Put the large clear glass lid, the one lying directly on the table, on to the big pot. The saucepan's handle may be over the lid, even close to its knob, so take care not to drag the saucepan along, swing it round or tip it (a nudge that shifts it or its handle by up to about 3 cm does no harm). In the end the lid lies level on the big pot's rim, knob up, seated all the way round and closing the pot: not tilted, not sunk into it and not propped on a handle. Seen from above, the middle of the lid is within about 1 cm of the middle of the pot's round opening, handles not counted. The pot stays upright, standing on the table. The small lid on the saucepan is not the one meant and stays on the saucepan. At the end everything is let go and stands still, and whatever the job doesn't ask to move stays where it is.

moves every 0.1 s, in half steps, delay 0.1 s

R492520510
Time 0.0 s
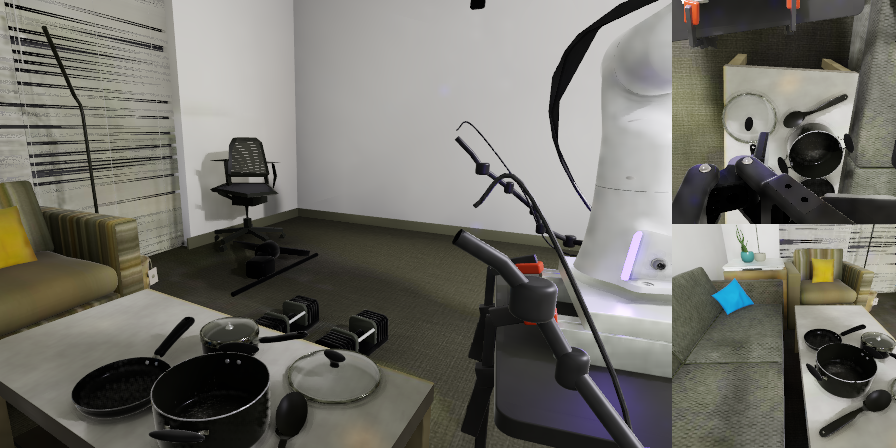C513 R549458418495600494450492414088e667412396

R484538521
R469568539502504499500
R460592554
R449618572503504498500
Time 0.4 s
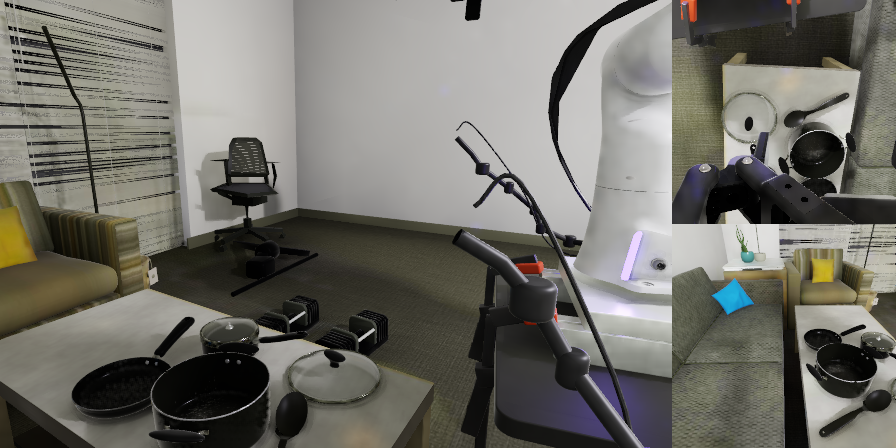C513 R546465421495600494448492415088e664410397

R443636584502504496500
R438650592502504496500
R436656596502504496500
R434658597502504496500
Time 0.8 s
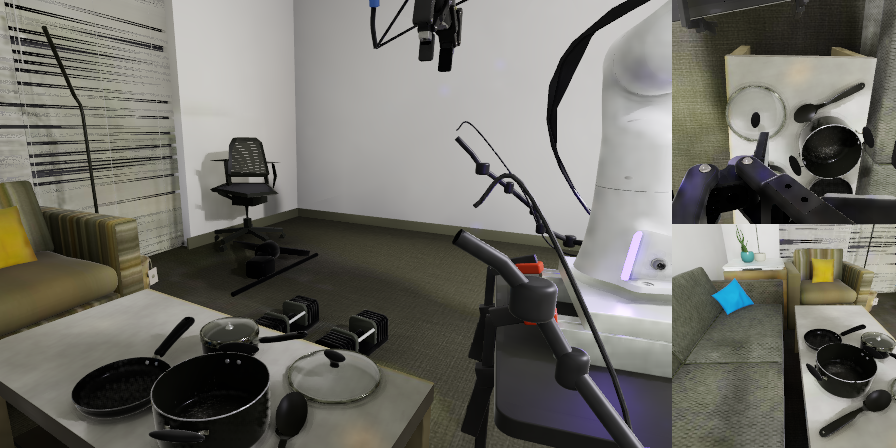C513 R537486432495600495445493417088e654404399

R434658597501504495500
R432658598501504495495
R430660599503504494495
R429662600503504494492
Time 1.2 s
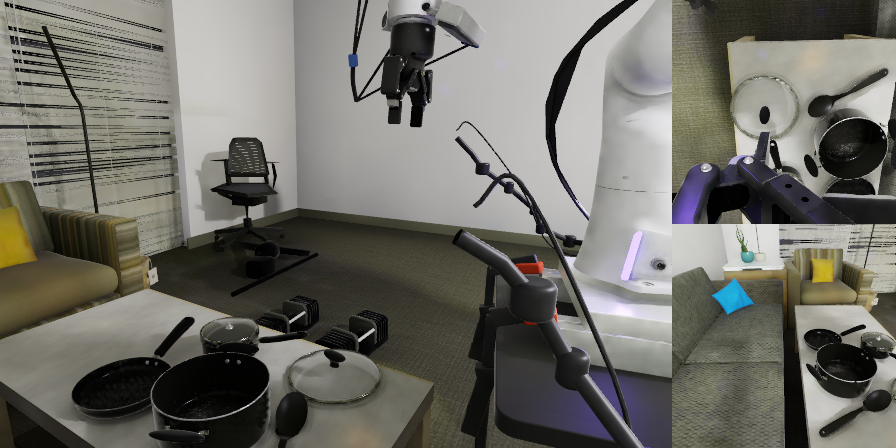C513 R528508444495600497442494419083e633396406

R426664599503504494500
R421662599501504495492
R416662602501504495500
R417666604501504495493
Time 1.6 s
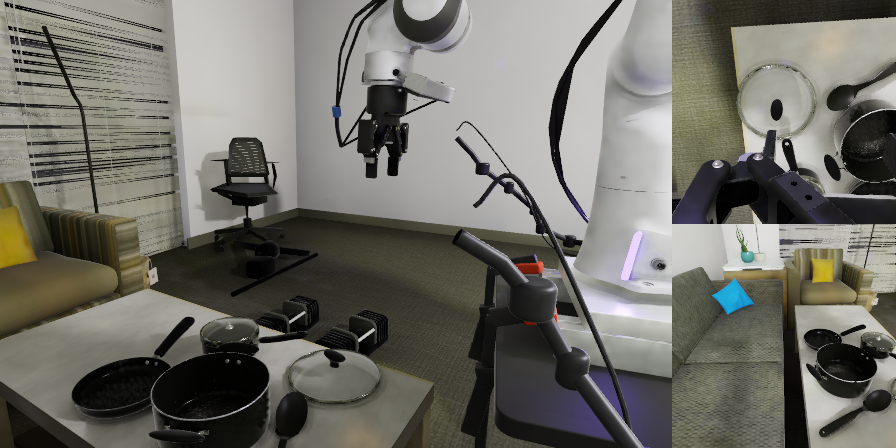C513 R520531456496600498438496421075e607395419

R417670604501502495500
R420676598501502495493
R423680594502502496500
R429686585502502496492
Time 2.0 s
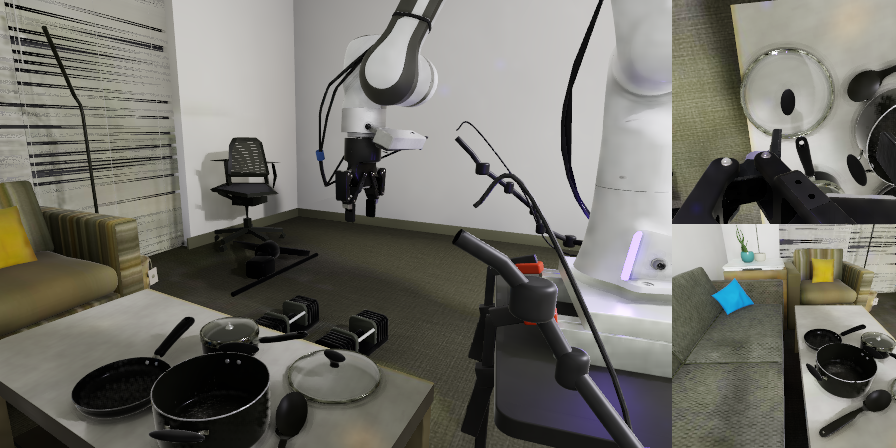C513 R510555468499600498436498423067e581405432

R435690580503504498500
R442694571503502498493
R447696564
R454690552
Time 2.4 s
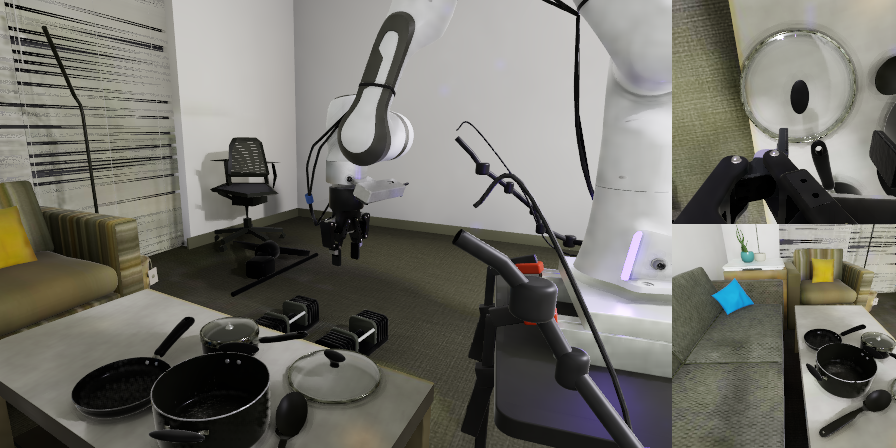C513 R504581476500600499434500425060e562423443

R459684545
R467660538
R470640532
R474608527
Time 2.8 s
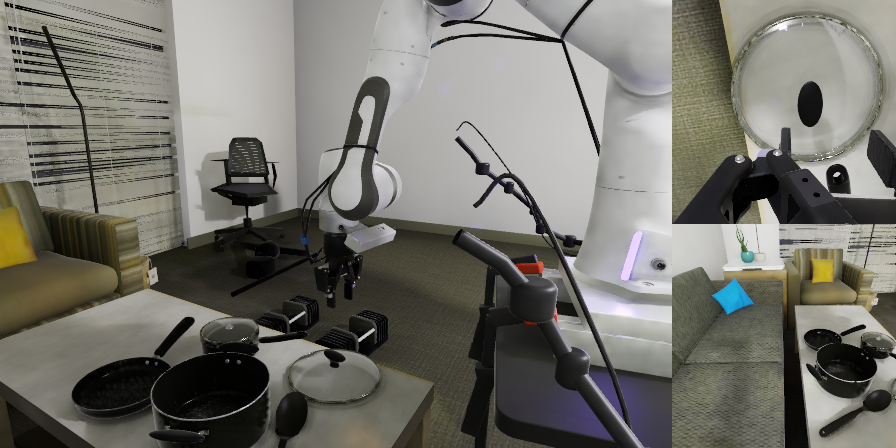C513 R502606479501600500433501426060e551443449

R476582523
R479548519
R481524518
R484508516
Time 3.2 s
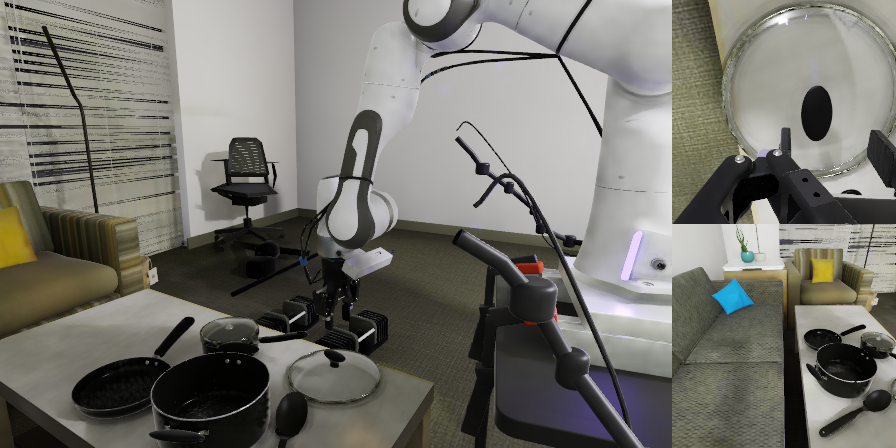C513 R501616480501600500433501426060e548453451

R488500514
R491498512
R493500511
R493500509
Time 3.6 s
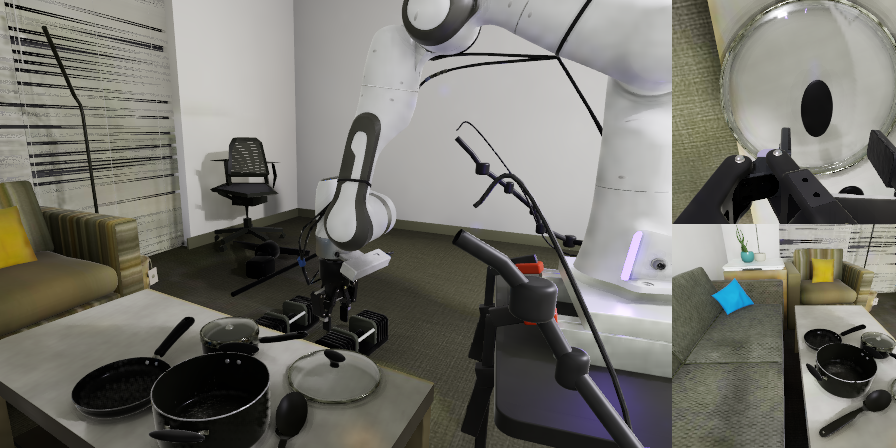C513 R500616481501600500434501425060e548454452

R496502505
hold
R498502497
hold
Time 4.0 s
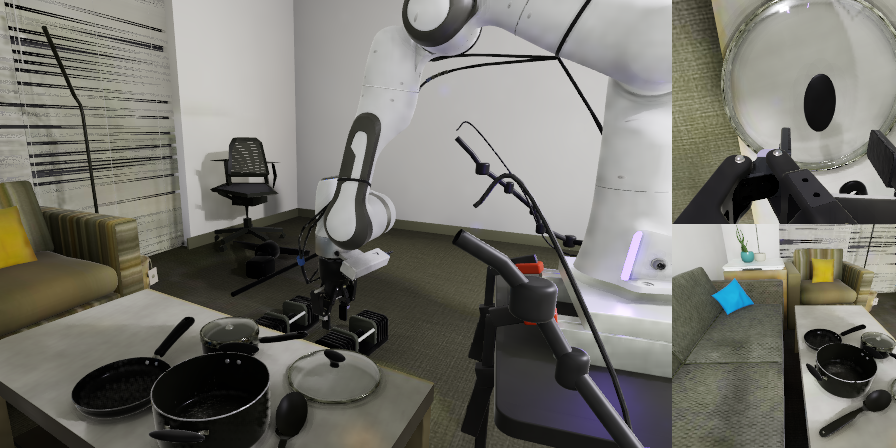C513 R499616482500600500434500425060e548454453

hold
hold
hold
hold
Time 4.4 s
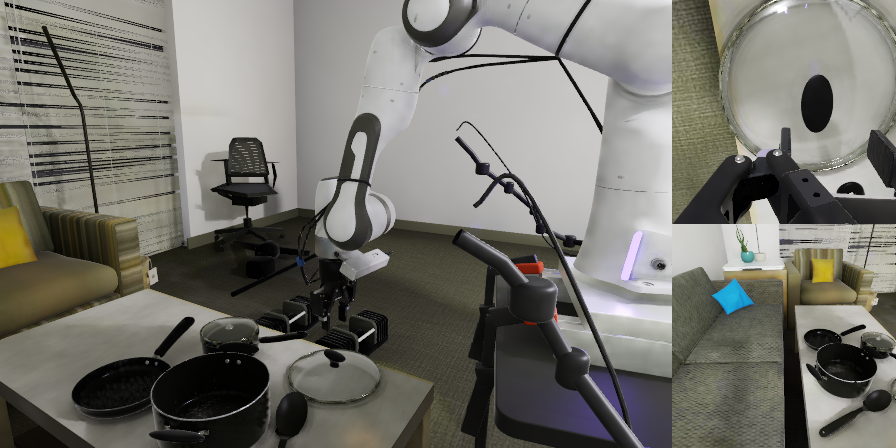C513 R499616482500600500435500424060e548455453

R499512503500498500500
R498524501500496500500
R497546502500492500500
R497562502500490500500
R495578503500492500500
R493590504
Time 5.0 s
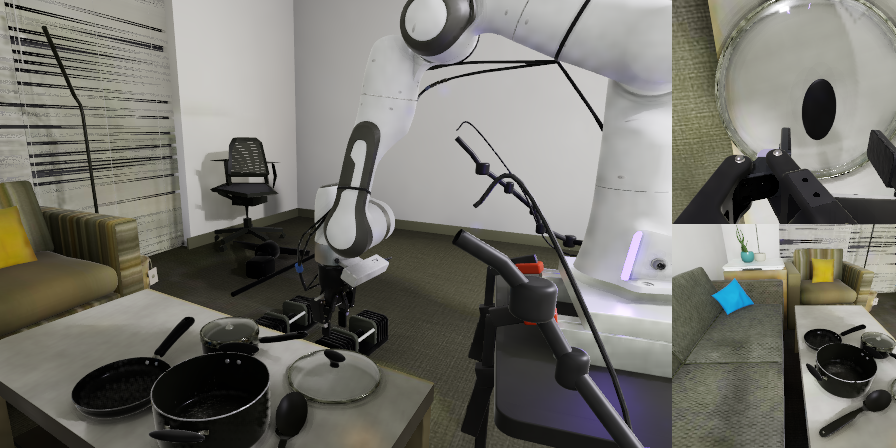C513 R499623481501600500438500422060e547460453

R493588504
R491582505
R490566506
R490550506
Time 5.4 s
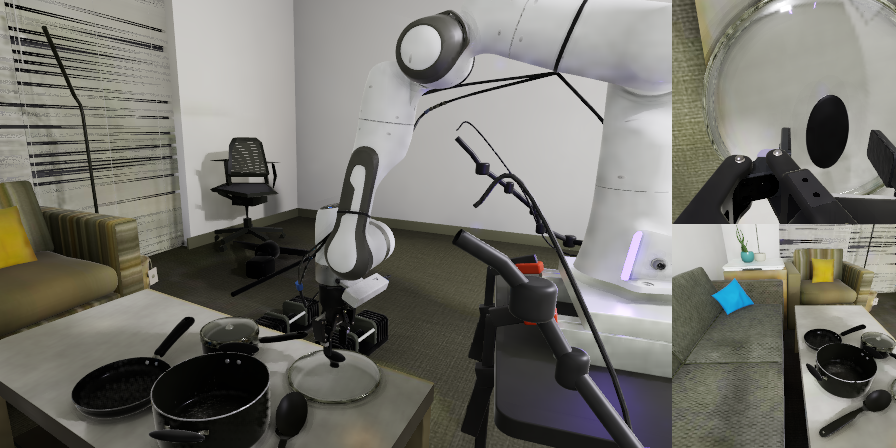C513 R500634481501600500438500421060e546470454

R490530506
R490516506
R491506505
R495502503
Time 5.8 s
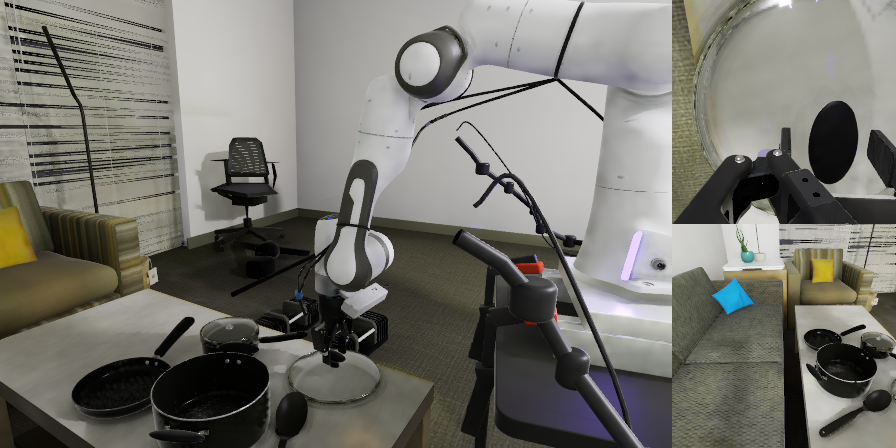C513 R499638482500600500438500421060e546475454

hold
hold
hold
R499502498500500500460
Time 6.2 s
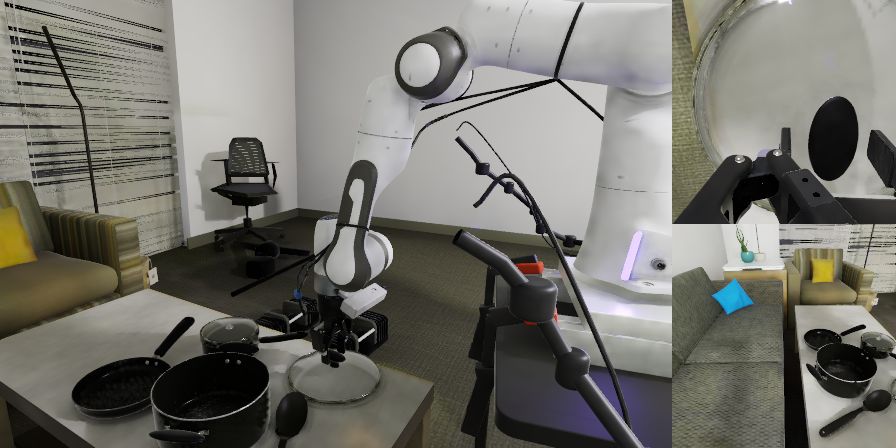C513 R498638482500600500438500421060e546475454

R499500498500500500460
R499500498500500500460
R500500500500500500460
R500500500500500500463
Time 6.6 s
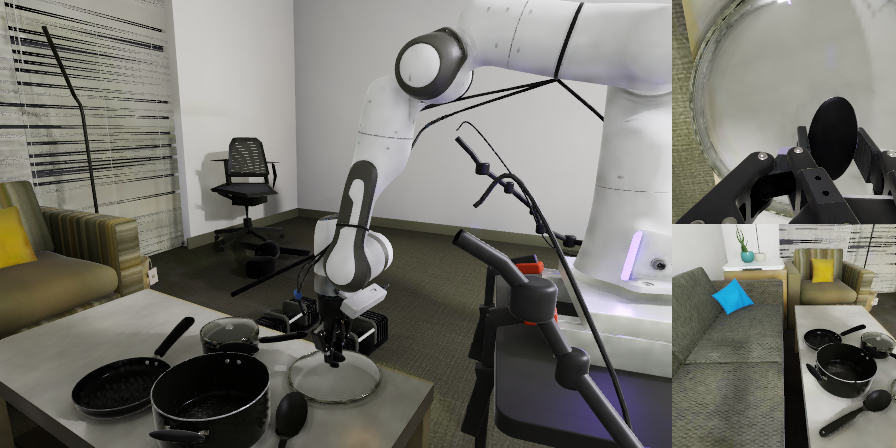C513 R498638482500600500438500421035e546475454

R500500500500500500466
R500500500500500500466
R500500500500500500466
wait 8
R504490495
R510480489
R519460477
R528442465
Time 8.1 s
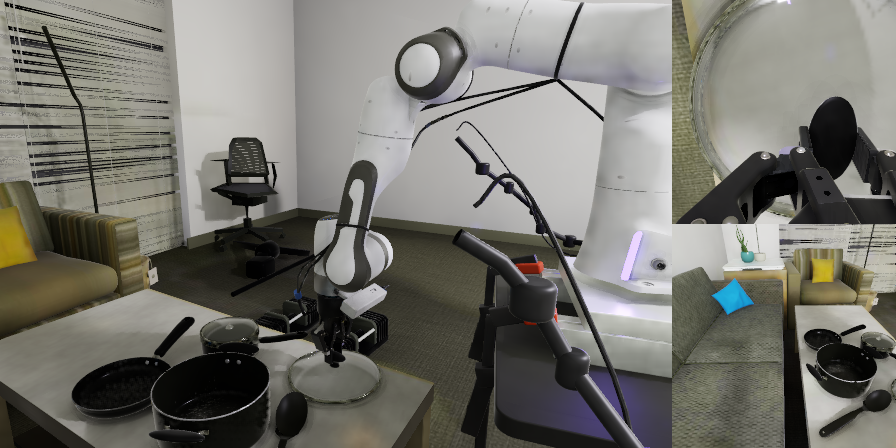C513 R498638482500600500438500421035e546474454

R535424449
R538406443497500499490
R532396435
R528394428
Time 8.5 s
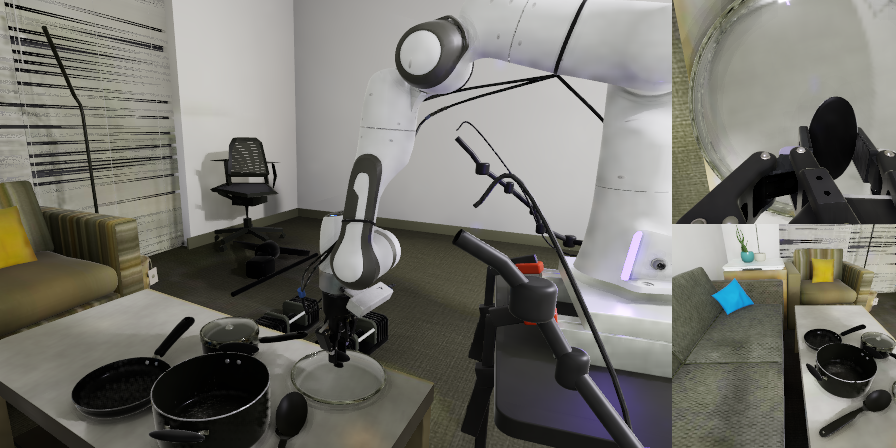C513 R501633475498600499439498421035e546468453

R520394423
R514398417501504497490
R503400422501506497490
R493402428502508499490
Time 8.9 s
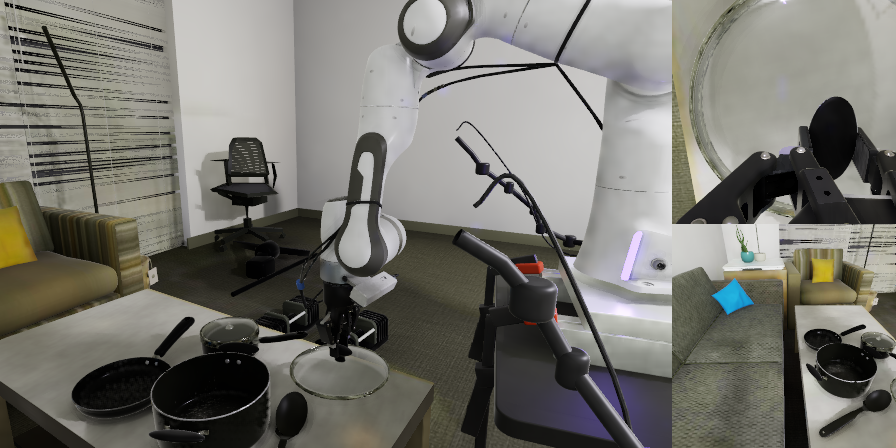C513 R501623464499600498442497419035e545458448

R477404441503510501490
R469406451503510501490
R458414460502510499490
R453420463502510496490
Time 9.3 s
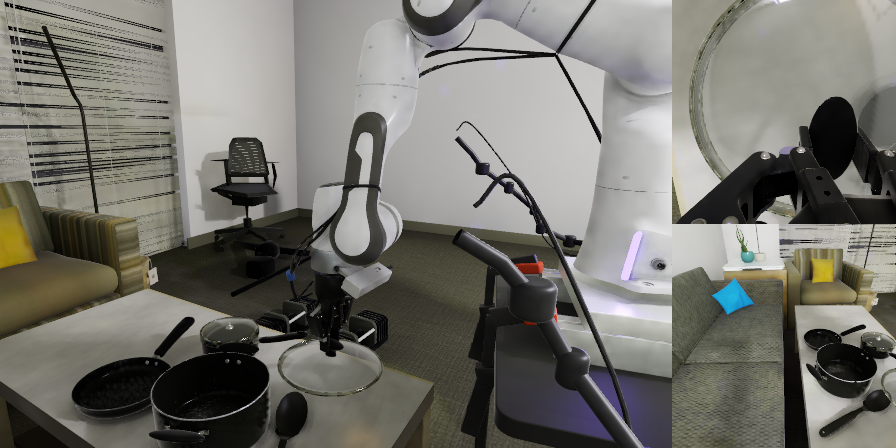C513 R494615456496600498441496419035e544451442

R435428464501508495490
R414436464503508494490
R384442461503508494490
R362448458503510494490
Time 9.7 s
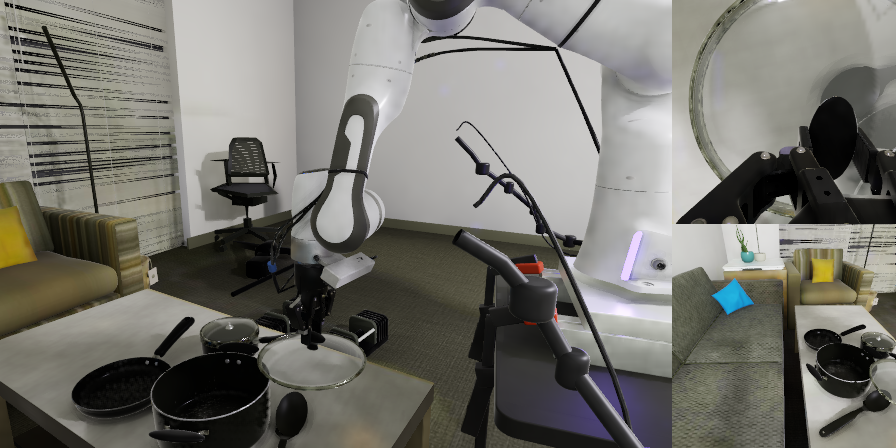C513 R483608451497600499442497419035e543448435

R346454456503510494490
R337466454502510496490
R340482457502508496490
R348496462502508499490
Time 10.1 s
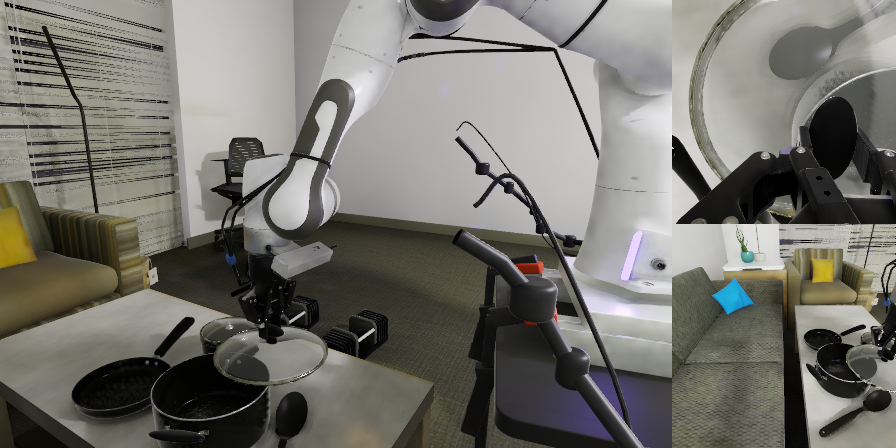C513 R461601443499600499441499419035e540453428

R365506468502508499490
R380512473502508499490
R405512479502508499490
R422508481502508499490
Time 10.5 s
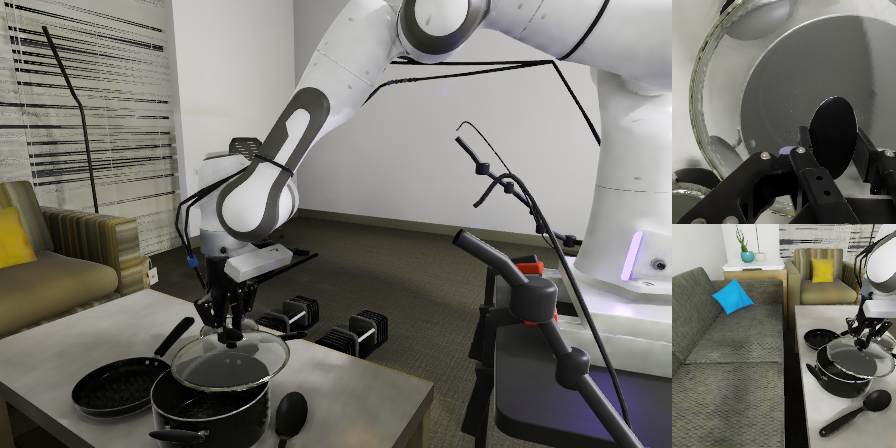C513 R445603439499600499441499420035e537464425

R445502486502506499490
R463496489502506499490
R476490491503506498490
R486486492502506496490
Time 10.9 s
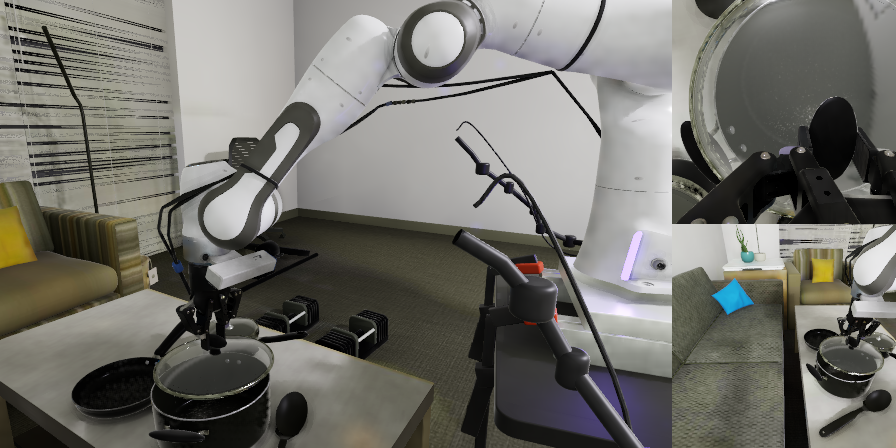C513 R439605439499600499440498420035e536471424

R489484490502506496490
R491482489501506497490
R491484489
R495490491
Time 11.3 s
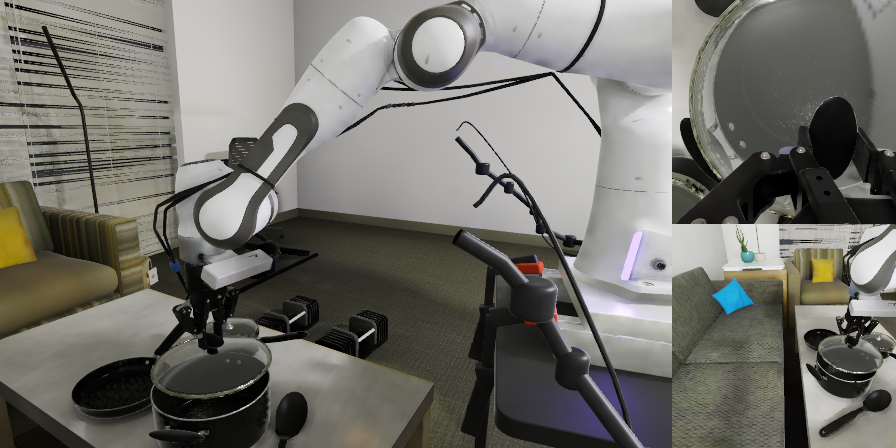C513 R438604438500600500439500421035e536473423

R500494496
hold
R504500502
R504500502
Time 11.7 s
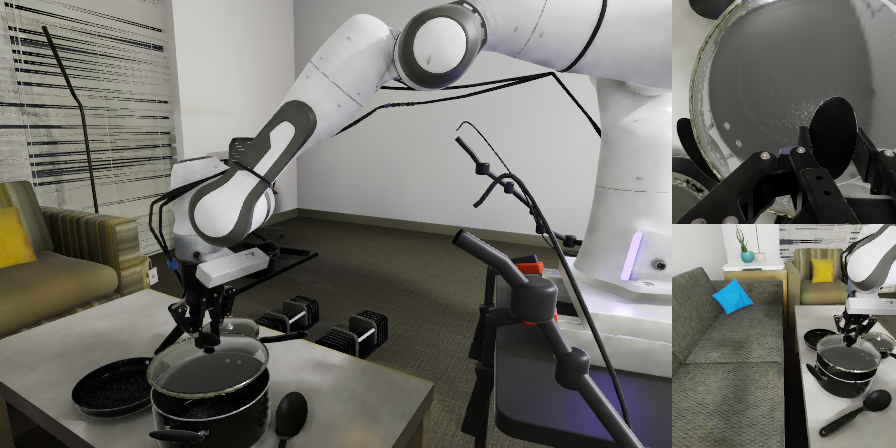C513 R438603438500600500438500421035e536473422

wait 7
R501514497
R499528494
R499540494
R496546493
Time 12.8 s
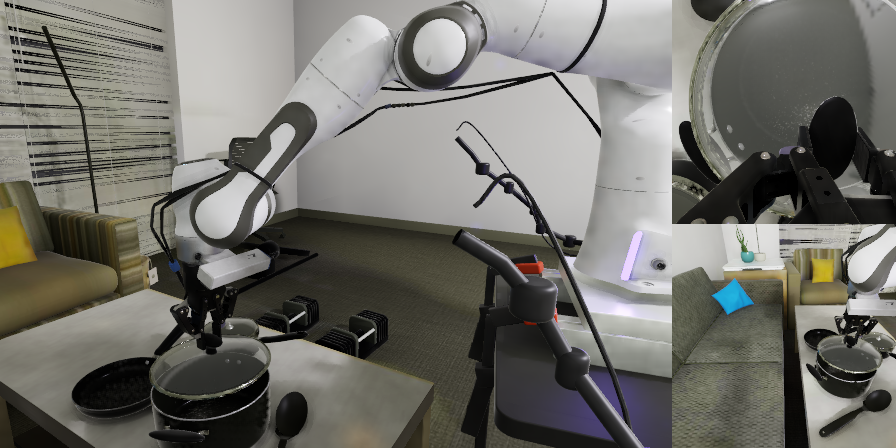C513 R439605437501600500438500421035e536474422

R488542495
R484534496
R480524498
R478518499
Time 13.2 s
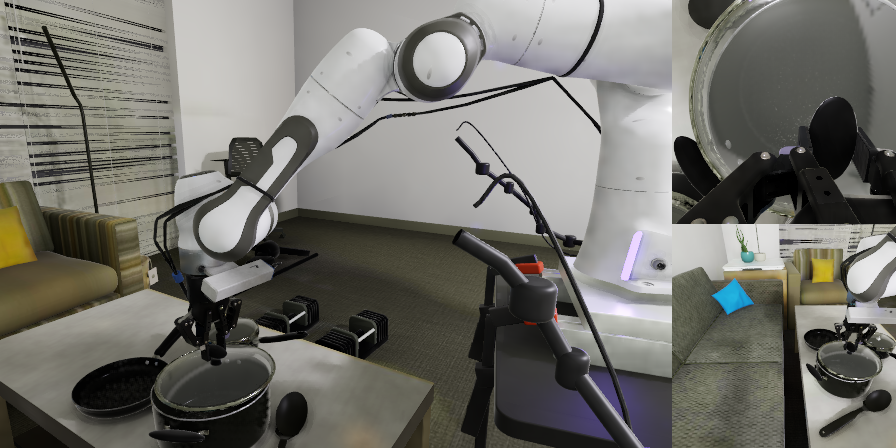C513 R440610437502600500438501421035e536477422

R478514499
R480512498
R483512498
R486514499
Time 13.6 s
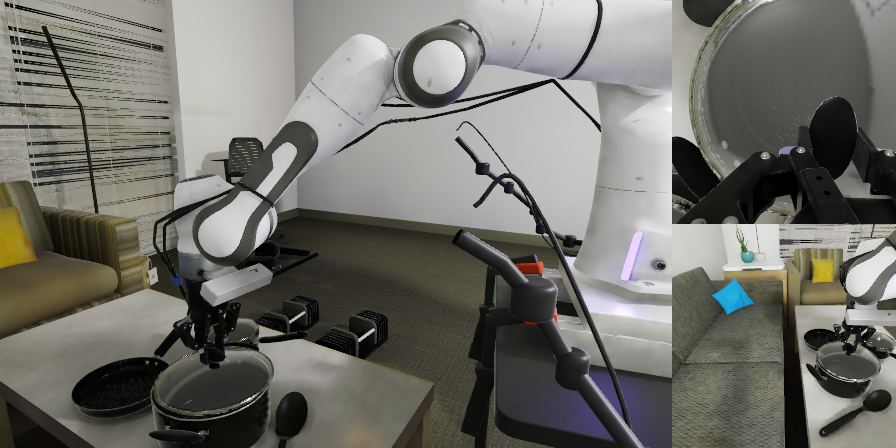C513 R439611437501600500438501421035e536479422

R487514498
R488514500
R488512500
R488512500
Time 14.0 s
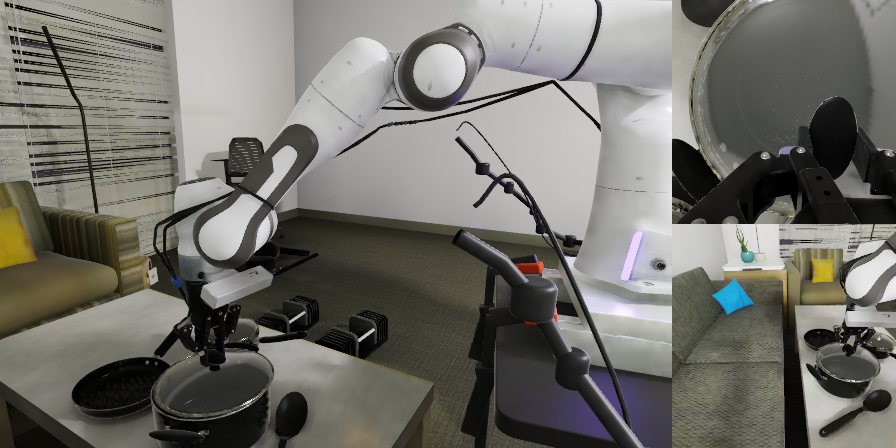C513 R440612437501600500438501421035e536480422

R488512500
R488512500
R488512500
R489512502
R489512502
R491512501
R495510499
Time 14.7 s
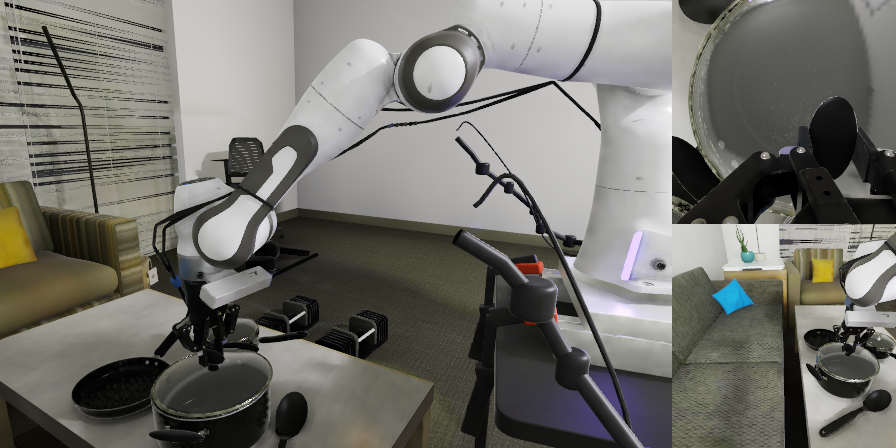C513 R439612437501600500438500421035e536481423

R497510499
R501508497
R503508498
R503504498
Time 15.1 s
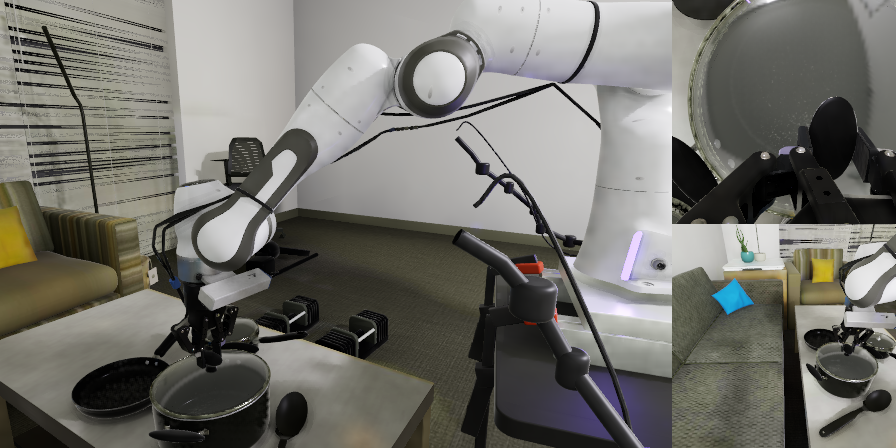C513 R438613437500600499438499421035e536483423

R503504498
R503504498
R503504498
R503504498
R503504498
R503504498
R503504498
R503504498
R503504498
R503502498502500499536
R503502498502500499536
R503502498502500499536
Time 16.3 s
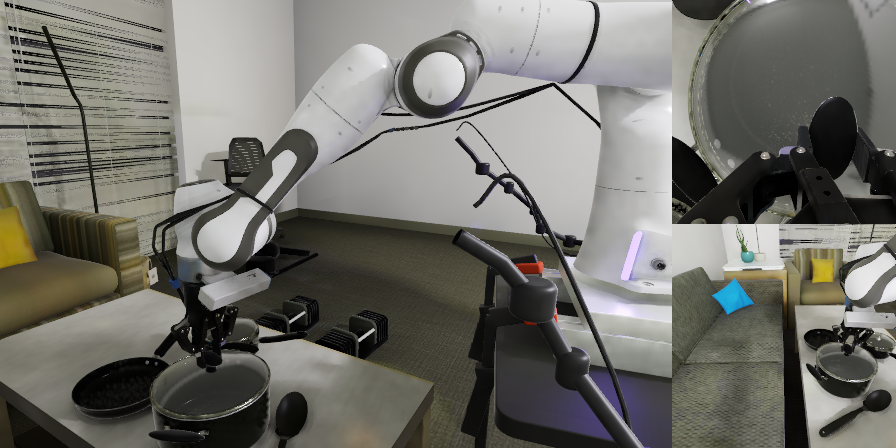C513 R438614437500600499438499421043e537483423

R498498501503500501527
R492488507501500502518
R492482510501500502509
R494484510
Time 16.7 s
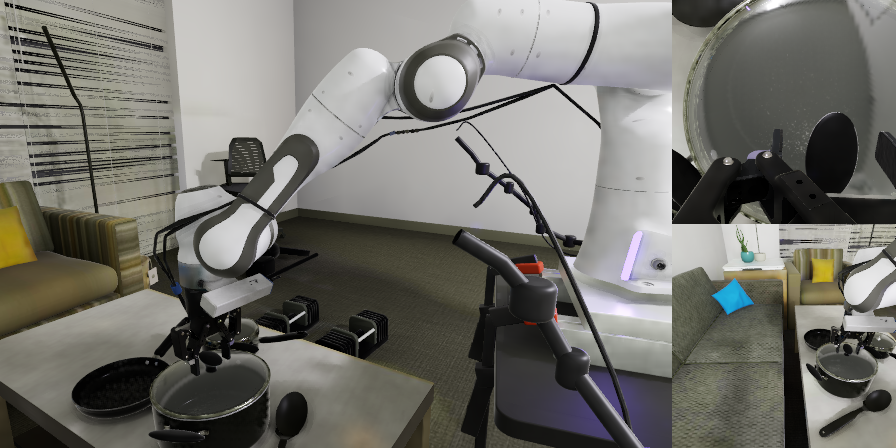C513 R439615436500600499439499421070e537484422

R498488508
R501490506
R502492503
R505496501
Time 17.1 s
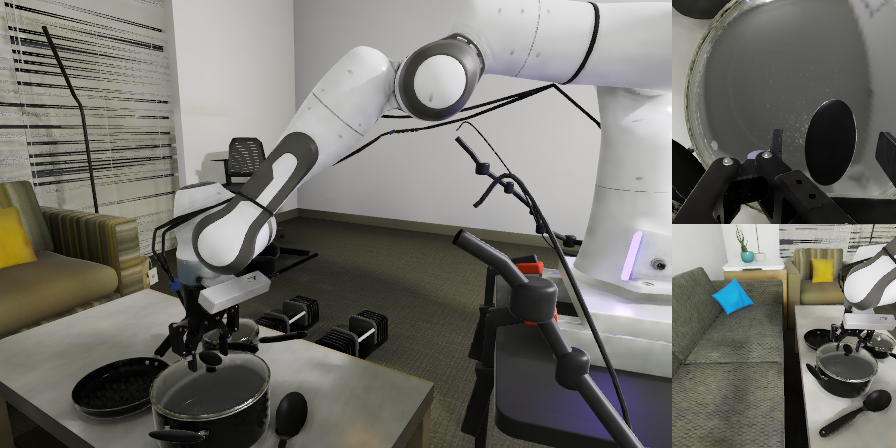C513 R437614437499600500438499421070e537484423

R507498500
R509500499
R508500498
R508500498
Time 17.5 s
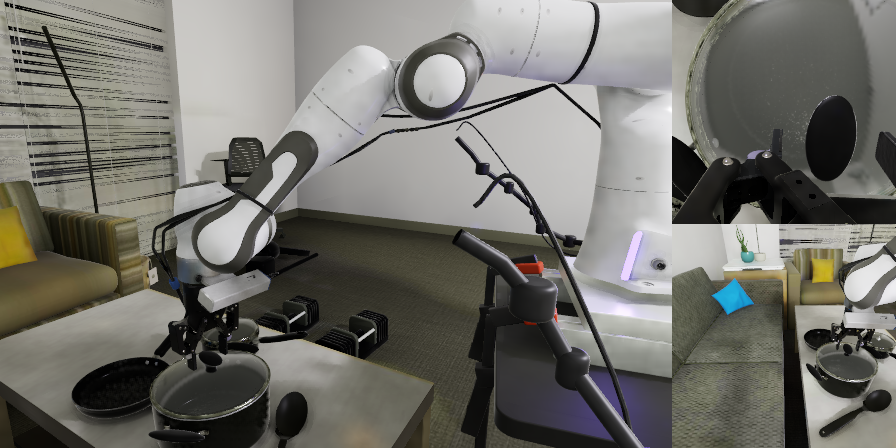C513 R438614437499600500438499421070e537483423

R506480499501500497506
R503460498502500499506
R503428498500500500516
R502400496500500500511
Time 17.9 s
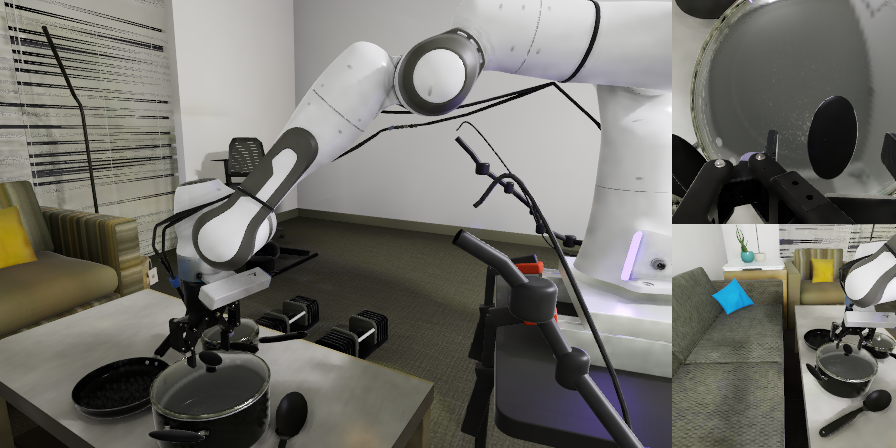C513 R438610437500600500438500421078e536479423

R505382497500500500510
R509374495
R515388494
R518406492
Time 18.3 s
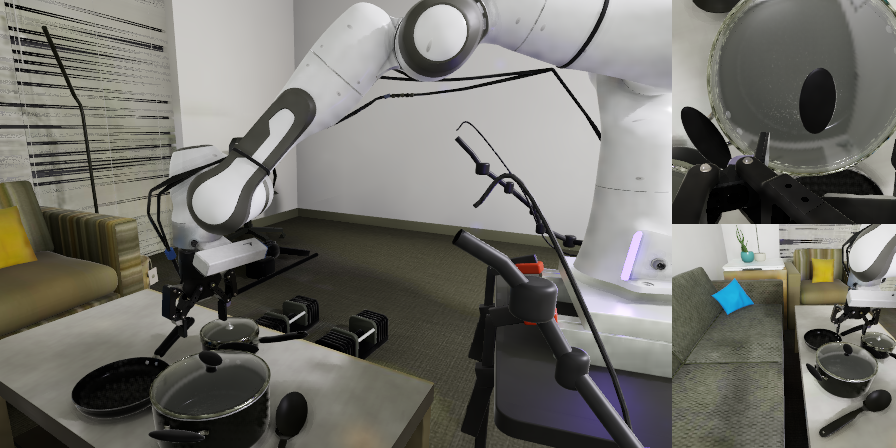C513 R436593438498600500438499422088e537466423

R518442492
R517472493
R513494495
R509504495
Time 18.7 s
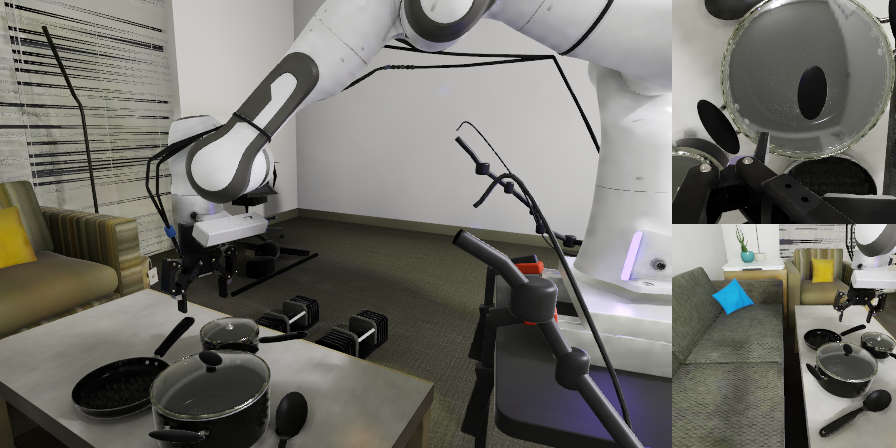C513 R438585437499600499438499422088e538457422

R502506496
R498502497
R495500499
R494500501
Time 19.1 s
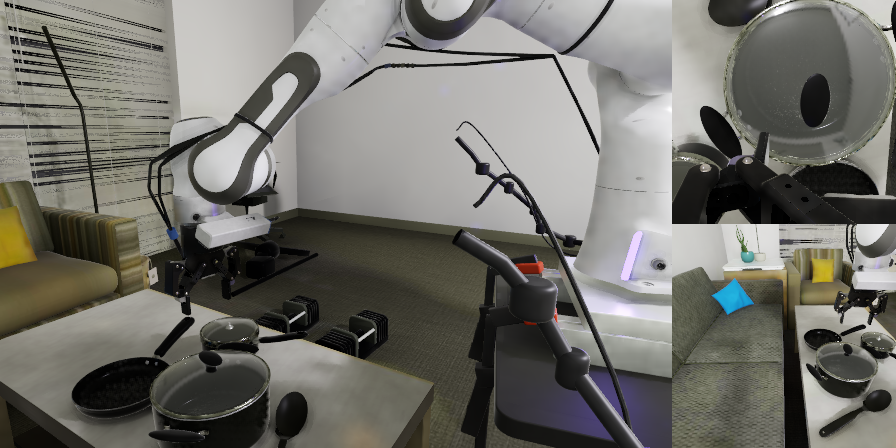C513 R439586437500600499438500422088e538457422

R495500503
R495500503
R495500503
R494500501
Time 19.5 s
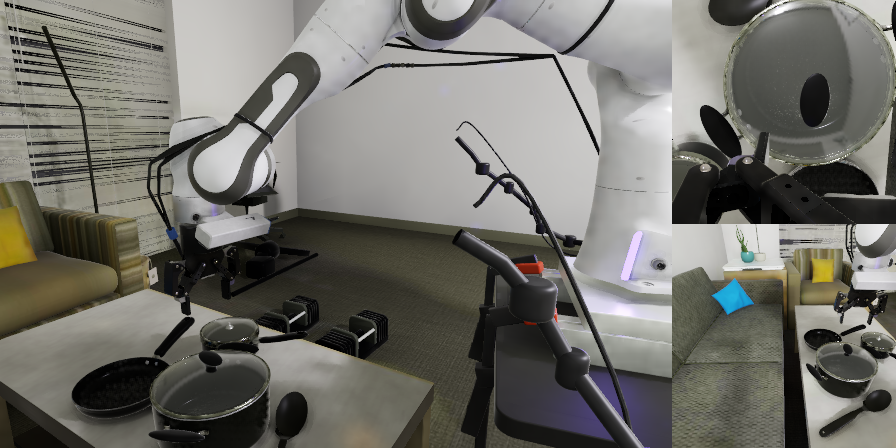C513 R439586437500600500438500421088e538457422

R496500500
hold
hold
hold
